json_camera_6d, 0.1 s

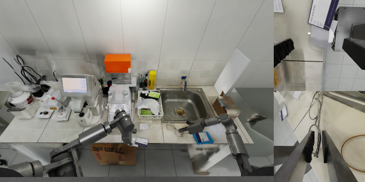R 326 293 965, -71 43 56, 58 -11 81, 13. L -42 323 912, 16 68 71, 3 72 -70, 89. Base. Camera 937, 0 -70 -71
{"right": {"position": [0.326, 0.293, 0.965], "rotation": [-0.407, -0.897, 0.170, 0.579, -0.109, 0.808], "gripper": 0.013}, "left": {"position": [-0.042, 0.323, 0.912], "rotation": [0.987, -0.130, -0.094, 0.028, 0.718, -0.695], "gripper": 0.089}, "base": [0.000, 0.000, 0.000]}

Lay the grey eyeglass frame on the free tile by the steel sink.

{"right": {"position": [0.331, 0.301, 0.972], "rotation": [-0.407, -0.897, 0.170, 0.579, -0.109, 0.808], "gripper": 0.007}, "left": {"position": [-0.038, 0.333, 0.918], "rotation": [0.987, -0.130, -0.092, 0.030, 0.719, -0.695], "gripper": 0.089}, "base": [0.000, 0.000, 0.000]}
